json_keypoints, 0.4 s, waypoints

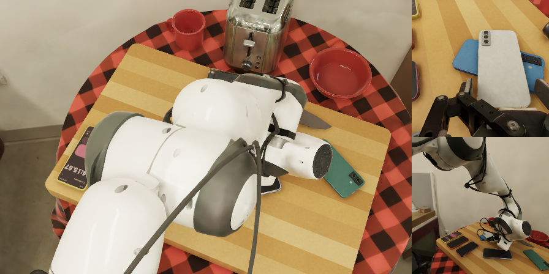R 661 101 62, 24 76 -61, 95 -31 -1, 88. Camera 98 -146 1146, 43 21 -88, 44 -90 0
{"arm": {"points": [632.1, 9.9, 134.9, 609.5, 117.2, 62.4, 711.9, 84.4, 61.6]}}

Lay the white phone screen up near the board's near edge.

{"arm": {"points": [632.3, 9.4, 135.0, 628.8, 110.7, 62.5, 693.3, 90.0, 62.0]}}
